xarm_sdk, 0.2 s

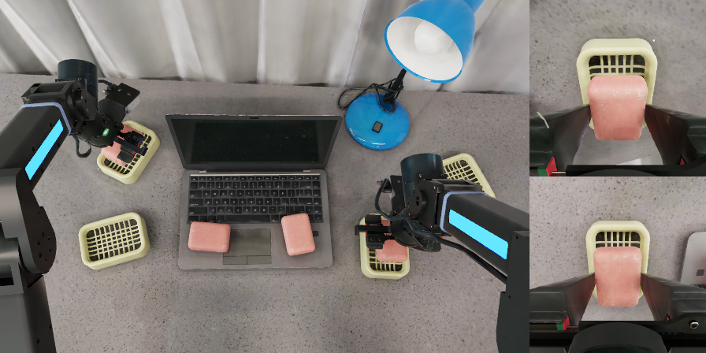R 314 -261 65, 0 0 -100, 7 100 0, 55. L 526 269 60, 19 -9 -98, 48 88 1, 55. Camera 152 -3 844, 36 -2 -93, -2 -100 2
right.set_servo_cartesian([314.4, -260.7, 65.5, 180.0, -0.3, 176.1])
right.set_gripper_position(561)
left.set_servo_cartesian([526.2, 269.2, 59.7, 179.3, 11.9, 151.2])
left.set_gripper_position(559)

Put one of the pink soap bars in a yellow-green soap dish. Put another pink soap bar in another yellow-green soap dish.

right.set_servo_cartesian([314.6, -260.6, 65.5, 180.0, -0.3, 176.1])
right.set_gripper_position(149)
left.set_servo_cartesian([528.2, 265.5, 60.4, 180.4, 13.1, 151.4])
left.set_gripper_position(149)
